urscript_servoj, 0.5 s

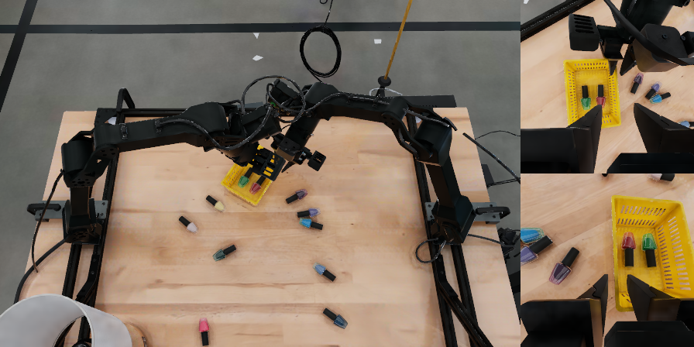R joints -33 125 95 -51 -33 -91, 167 -39 68, -39 39 -83, 53 84 14, 20. L joints 16 113 105 -61 -6 -40, 130 21 173, 18 -32 -93, -58 -80 16, 32. Camera -294 1 1034, 41 1 -91, 0 -100 -1
servoj([-0.5686, 2.1760, 1.6537, -0.8952, -0.5814, -1.5810]) # right
rq_move(192) # right
servoj([0.2806, 1.9752, 1.8284, -1.0597, -0.0962, -0.6895]) # left
rq_move(151) # left

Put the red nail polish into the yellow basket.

servoj([-0.5822, 2.1469, 1.7109, -0.9875, -0.5845, -1.6030]) # right
rq_move(189) # right
rq_move(152) # left
